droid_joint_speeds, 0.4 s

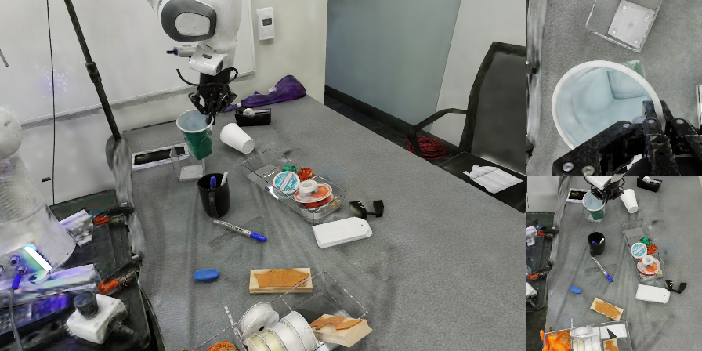R joints 33 4 -28 -128 17 120 81, 480 99 232, -17 22 -96, 98 6 -16, 7. Camera 246 -734 615, 34 75 -56, 89 -46 -7

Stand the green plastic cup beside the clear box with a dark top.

[-0.02, 0.38, 0.02, 0.46, 0.14, -0.14, 0.17, 1.00]
